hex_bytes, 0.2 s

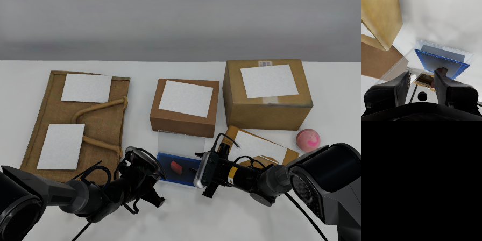R 31 810 345, -67 54 51, -36 37 -86, 37. L -75 772 293, 49 70 52, -73 0 68, 0. Camera 868, -2 86 51, 100 2 0

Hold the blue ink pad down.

80A7F88018008008009D98008008008067FF7F4FFF
